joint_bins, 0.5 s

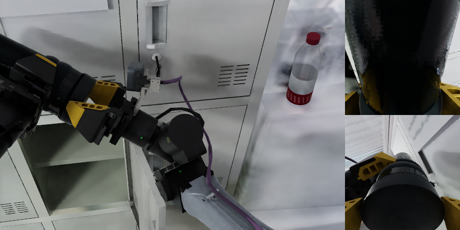R joints 23 58 39 51 -37 48, 246 -18 641, 39 82 41, 88 -20 -43, 89. L joints -45 57 76 -26 -20 -68, 267 46 664, 90 -41 -12, -7 -42 91, 74. Camera -230 -77 1112, 66 -13 -74, -16 -99 3

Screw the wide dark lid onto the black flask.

128 128 127 131 128 226 229 127 129 131 125 127 128 89
